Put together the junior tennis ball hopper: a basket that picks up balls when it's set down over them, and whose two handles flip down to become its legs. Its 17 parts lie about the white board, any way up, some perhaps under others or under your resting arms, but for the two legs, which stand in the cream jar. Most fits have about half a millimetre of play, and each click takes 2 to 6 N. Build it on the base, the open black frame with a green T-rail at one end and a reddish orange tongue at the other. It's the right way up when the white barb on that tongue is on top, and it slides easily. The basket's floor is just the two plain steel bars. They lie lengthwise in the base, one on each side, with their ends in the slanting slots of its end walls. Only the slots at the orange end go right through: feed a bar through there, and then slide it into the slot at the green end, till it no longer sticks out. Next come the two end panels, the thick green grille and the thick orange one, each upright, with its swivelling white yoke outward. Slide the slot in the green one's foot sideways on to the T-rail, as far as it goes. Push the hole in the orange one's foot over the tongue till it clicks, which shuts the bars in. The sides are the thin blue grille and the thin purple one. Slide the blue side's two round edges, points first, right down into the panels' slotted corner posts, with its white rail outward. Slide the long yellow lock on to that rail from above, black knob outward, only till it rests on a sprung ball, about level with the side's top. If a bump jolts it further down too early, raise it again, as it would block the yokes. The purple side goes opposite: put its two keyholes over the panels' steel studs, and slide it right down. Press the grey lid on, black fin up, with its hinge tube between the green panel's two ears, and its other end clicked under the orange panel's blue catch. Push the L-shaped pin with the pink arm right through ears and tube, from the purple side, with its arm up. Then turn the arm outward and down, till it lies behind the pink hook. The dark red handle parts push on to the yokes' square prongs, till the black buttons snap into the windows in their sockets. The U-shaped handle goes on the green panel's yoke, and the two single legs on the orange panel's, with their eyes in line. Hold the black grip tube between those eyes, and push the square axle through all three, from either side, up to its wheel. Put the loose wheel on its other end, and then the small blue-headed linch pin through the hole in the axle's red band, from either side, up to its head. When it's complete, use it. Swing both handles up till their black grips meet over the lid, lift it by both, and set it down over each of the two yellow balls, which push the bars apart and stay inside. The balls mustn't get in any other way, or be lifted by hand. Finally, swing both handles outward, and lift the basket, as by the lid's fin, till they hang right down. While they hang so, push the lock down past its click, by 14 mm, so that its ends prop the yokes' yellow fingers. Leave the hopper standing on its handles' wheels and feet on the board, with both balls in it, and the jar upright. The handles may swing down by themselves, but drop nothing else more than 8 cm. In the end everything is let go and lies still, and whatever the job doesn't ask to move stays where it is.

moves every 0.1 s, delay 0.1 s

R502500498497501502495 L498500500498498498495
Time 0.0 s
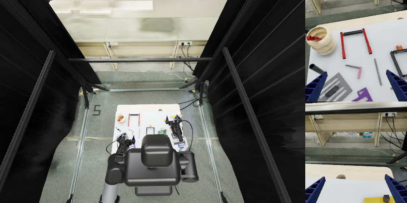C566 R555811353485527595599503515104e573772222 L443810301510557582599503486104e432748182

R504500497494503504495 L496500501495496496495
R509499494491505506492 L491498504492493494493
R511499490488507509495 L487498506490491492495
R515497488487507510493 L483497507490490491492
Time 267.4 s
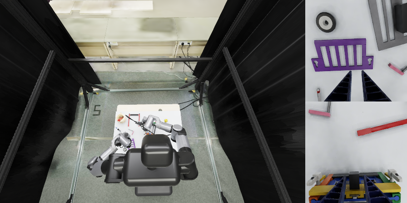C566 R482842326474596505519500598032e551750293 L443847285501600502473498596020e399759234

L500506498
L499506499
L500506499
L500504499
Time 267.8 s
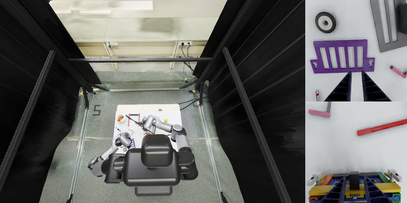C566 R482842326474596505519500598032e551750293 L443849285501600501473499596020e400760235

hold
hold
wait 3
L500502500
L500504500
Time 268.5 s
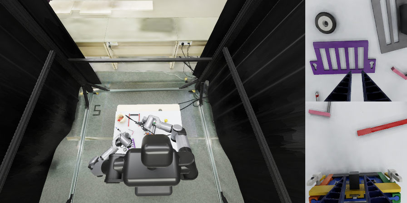C566 R482842326474596505519500598032e551750293 L443850285501600501473499596020e401760235

L500504500
L500504500
L500505500
L500506500499500501500
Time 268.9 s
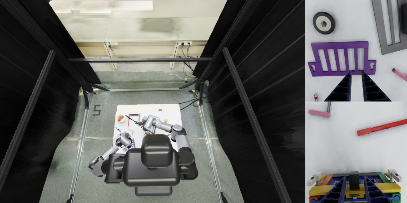C566 R482842326474596505519500598032e551750293 L443851285501600501473499596020e401761235

L500503500
L499503500
L499505499
L500506499
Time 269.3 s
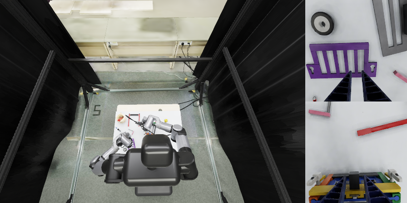C566 R482842326474596505519500598032e551750293 L443853285500600500473500596020e402761236

L500503500
L500503500
L500505500
L500506499
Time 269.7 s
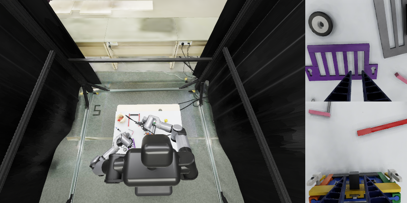C566 R482842326474596505519500598032e551750293 L443855285500600500473500596020e403762236

L499503500
L500503500
L500505500
L500506500
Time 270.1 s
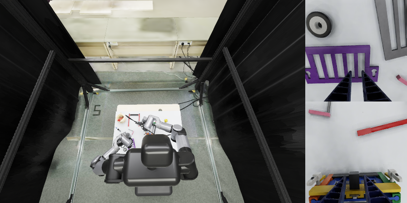C566 R482842326474596505519500598032e551750293 L443857285500600500473500596020e403762236

L499503500
L500503500
L500505500
L500505499
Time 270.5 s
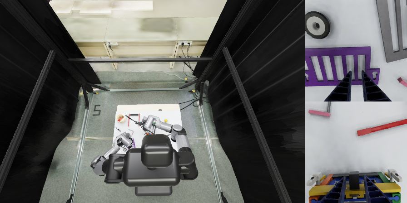C566 R482842326474596505519500598032e551750293 L443858285500600500473500596020e404763236

L499504500
L500504500
L500502500
hold
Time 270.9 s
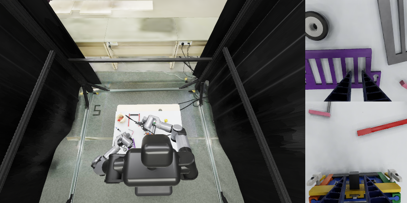C566 R482842326474596505519500598032e551750293 L443860285500600500473500596020e405763236

hold
hold
L500500499500500500481
L500500499500500500481
L500500499500500500493
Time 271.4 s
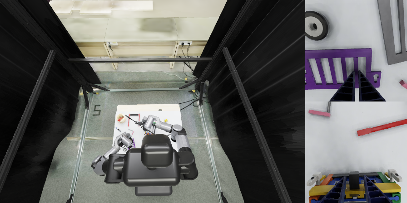C566 R482842326474596505519500598032e551750293 L443860285500600500473500596008e405763236

L500500499500500500495
L500500499500500500495
L500500499500500500495
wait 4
R501495500 L499495500
R503490499 L499490500
R506482500 L500482501
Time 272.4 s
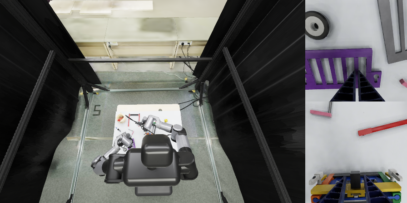C566 R483840326474596505519500598032e552750294 L443859285500600501473499596007e404763236

R506476500 L501477501500500498495
R504477500498504502500 L508476507502500492495
R504481499495507503500 L512478511502500487495
R504486498493509503500 L517478516503500486495
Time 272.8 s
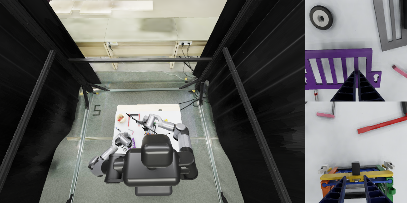C566 R485832325473596503523503597032e557748295 L445850287508600502473500596007e400760235

R503489497492511503500 L519478519503499487495
R503491497493510503500 L519480517502500488495
R504491498493509503496 L517480519502500490495
R504490497493509503500 L519478521503500490495
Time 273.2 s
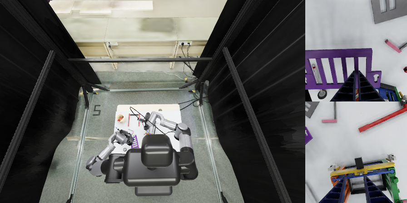C566 R486828323469595497536515592031e560747296 L453842293526596505473502596007e398757236

R505489497493510502500 L521477522503500489495
R503493497496506501500e507495502 L513484515502500493495e504504504
R503491497496506502500 L513485515502499493495e505505504
R504488496494508503500 L519481516501499491495
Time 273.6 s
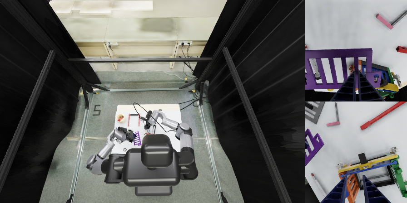C566 R487824322466594493546523586029e563747296 L460834300538592509474502596007e398758238

R505486496493509503500 L521477521502500490495
R503491497495506502500 L514484516502500493495
R503490497496506502500 L514485515502500492495
R505487495494508502500 L520480517501500489495
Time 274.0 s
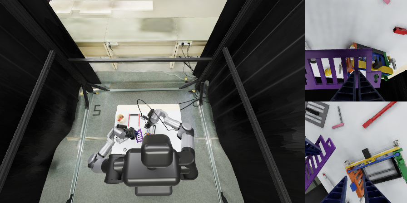C566 R488820321462592489553531579029e566746296 L466827306548587511474503596007e399759241

R505485495493509503500 L522476522502499488495
R503491497495506502500 L513485515502499493495
R505488496494508502500 L514484515502500490495
R506481493490513504500 L522477519503500484495
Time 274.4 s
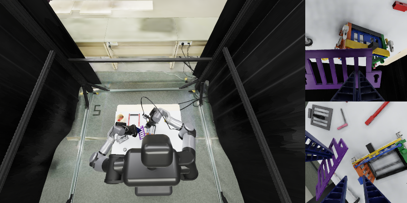C566 R490814318458589485561540568029e570746295 L475819312561578513474504597007e401760244

R507478493489515505500 L517481519503499486495
R507479492489515504500 L509489512502499489495
R506480493489514504500 L504495506501499494495
R505482494489514505500 L500499503
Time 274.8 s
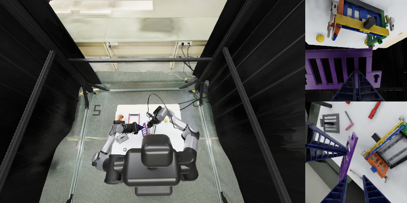C566 R492805315449584481571553546028e577746293 L480813318574565516475504597007e404763245

R505485495489515504500
R504487495490515504500
R499496496493510504500
R496503497495506502500
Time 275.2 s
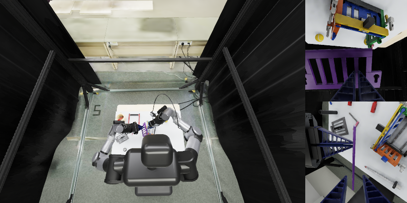C566 R494800313441579480575562524028e582747290 L480813318574565516475505597007e404763245

R495505497496505501500
R495504498e496507496
R496505498
R496504499
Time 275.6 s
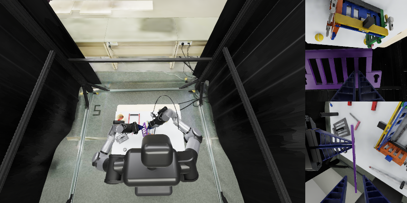C566 R492801312439576480575564516028e582750288 L480813318574565516475505597007e404763245

R498505500
R497505499
R498504499
R499502499
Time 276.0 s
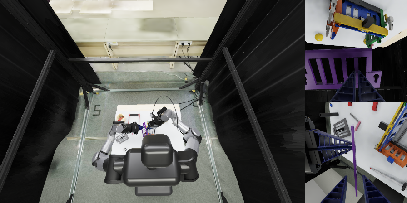C566 R491803312438576480575565515028e581751287 L480813319575565516475505597007e404763245

hold
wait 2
R499503499
R497505499
R496506499
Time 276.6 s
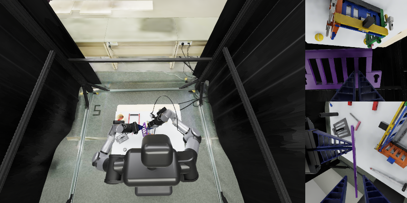C566 R490804311438576480575565515028e581751287 L480813319575565516475505597007e404763245

R496506499501499500500
R497505499
R497504498
R496505498
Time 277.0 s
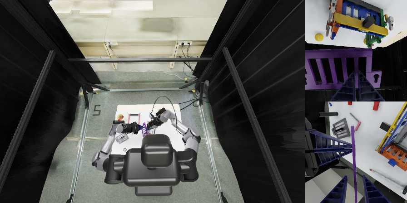C566 R488806311439576480575564516028e579752287 L480813319575565516475505597007e404763245

R497505498
R497505499
R496506499
R497505499
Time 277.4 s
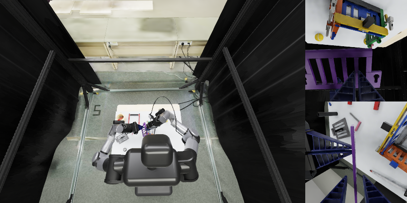C566 R487807310439576480575564516028e579753287 L480813319575565516475505597007e404763245

R497505499
R496505499
R497504499
R497505499
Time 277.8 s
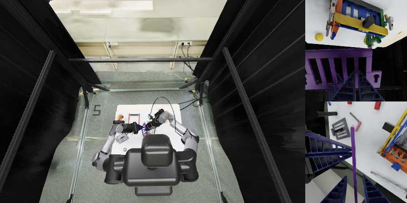C566 R485809310439576480575564516028e577754286 L480813319575565516475505597007e404763245

R496506499
R498504498
R499503499
R498503500
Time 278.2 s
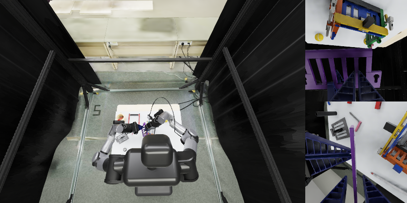C566 R484811309439576480575564516028e576754286 L480813319575565516475505597007e404763245

R498502500
hold
hold
hold
R500500500501500500472
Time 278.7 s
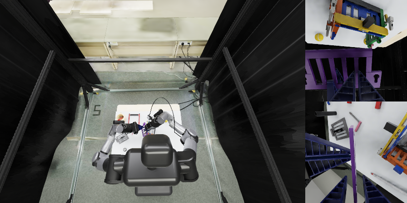C566 R484812309439576480575564516028e576755286 L480813319575565516475505597007e404763245

R500500500501500500472
R501500499500500500486
hold
hold
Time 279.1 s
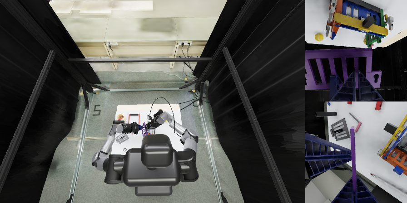C566 R483812309439576481575564517004e576755286 L480813318575565516475505597007e404763245

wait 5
L500500500500500500514
L500500500500500500510
L500500500500500500506
hold
hold
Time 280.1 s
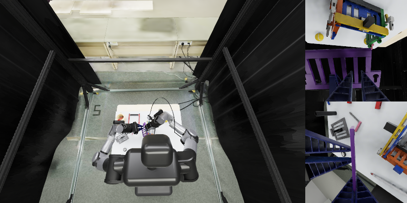C566 R484812309439576480575564517004e576755286 L481813318575565516475505597016e405763245

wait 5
R507496503500501498497 L491492499
R514492504500502496497 L482484497
R521493507501505492497 L477482495
R525497507502507487497 L478482494
R526504506502508485497 L487490496
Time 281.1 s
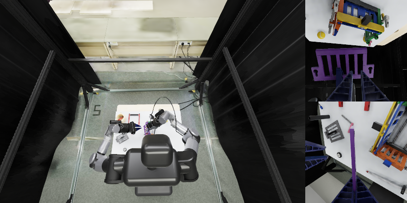C566 R489810311443580483580559513004e579752287 L475807318575564516475505597016e401760243

R525509505501508485497 L496498498
R526516505501508484497 L500501498
R526519506502508484497
R524524504501507484497
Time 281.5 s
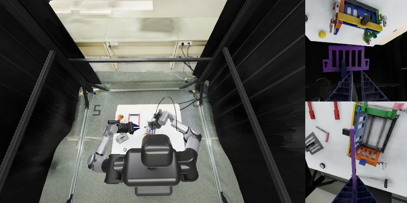C566 R500814314461592492592539502004e581749289 L472805317575565517475505597016e399758242

R523527504501508484497
R520530503501508485497
R518531502501508485497
R510518500500505491497
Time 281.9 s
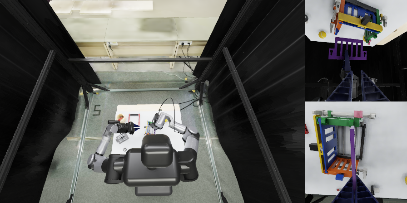C566 R511826317485599499598514489004e577750290 L472805317575564516475505597016e399758242

R505517500500502494497
R505522502500503493497
R505522499500503493497
R504516500500503495497
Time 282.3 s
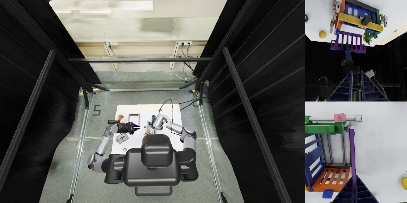C566 R514835317496600500599504484004e572752290 L472805317575564516475505597016e399758242

R499513500
R497511501
R497509501
R498508501
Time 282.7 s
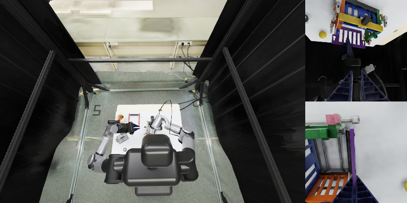C566 R514840317499600500598501482004e568753290 L472805317575565516475505597016e399758242

R498507500e493505497
R498506500500500499497e494505497
R497505499
R497504500
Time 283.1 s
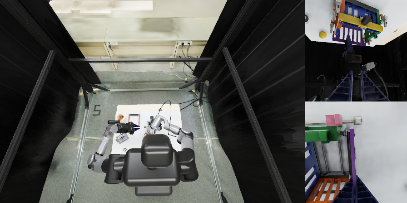C566 R513842318500600500598500482004e566755289 L472805317575565516475505597016e399758242

R497504501
R497503500
hold
hold
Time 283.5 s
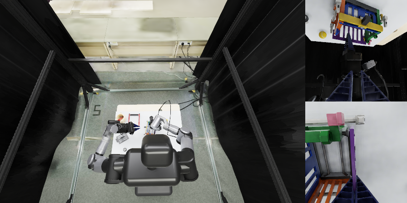C566 R512843318500600500598500481004e565755289 L472805317575565516475505597016e399758242

hold
hold
R499499501
R499499502
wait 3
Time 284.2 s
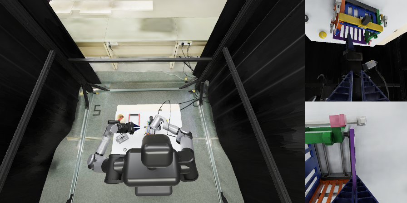C566 R512843318500600500598500482004e564755289 L472805317575565516475505597016e399758242

hold
R499500499
R499499499
hold
hold
hold
hold
R501500499
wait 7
R500501501
hold
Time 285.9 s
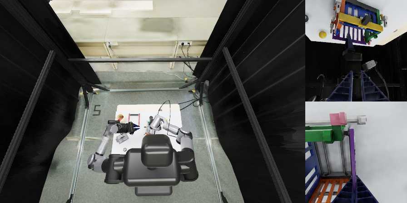C566 R512843318500600500598500482004e565755289 L472805317575565516475505597016e399758242

hold
hold
hold
hold
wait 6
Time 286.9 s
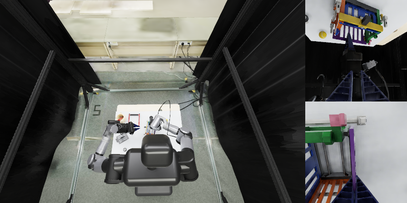C566 R512843318500600500598500482004e564755289 L472805317575565516475505597016e399758242

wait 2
R498500500
R497500500
R497500501
R497500501
R497500501
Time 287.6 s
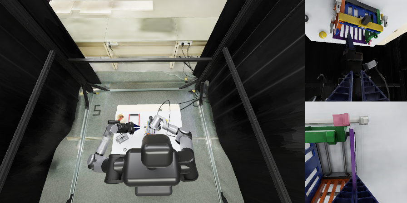C566 R510843318500600500598500482004e563755289 L472805317575565516475505597016e399758242

R498500501
R498500501
R497500500
hold
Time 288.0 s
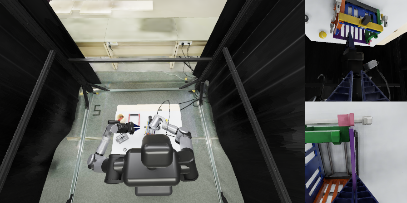C566 R509843318500600500598500482004e562755289 L472805317575565516475505597016e399758242

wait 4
R500501500
R500503500501500499497
R500504500
R500504500
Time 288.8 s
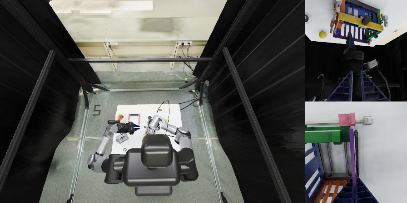C566 R509844318501600501598499482004e561755289 L472805317575565516475505597016e399758242

R500504500
R500504499
R500504499
R501505499
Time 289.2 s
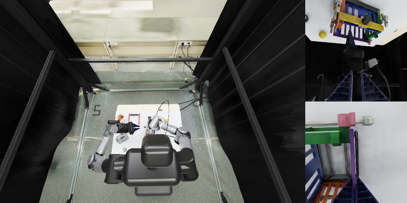C566 R509845318501600501598499482004e561755289 L472805317575565516475505597016e399758242

R501505499
R501504499
R501503499e501497503
R501502499e502496503
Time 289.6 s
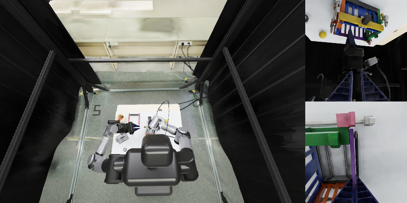C566 R509846319501600501598499482004e560755289 L472805317575565516475505597016e399758242

R501502499
R501502499
R501502499
R501502499
R501502499
R501502499
R501502499
R501502499500501500517
R501502499500501500517
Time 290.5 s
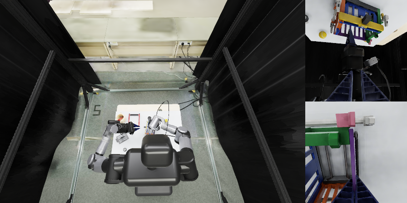C566 R509846319501600501598499482004e560755290 L472805317575565516475505597016e399758242

R502502499500500500513
R502501499
R502501499
R502501499
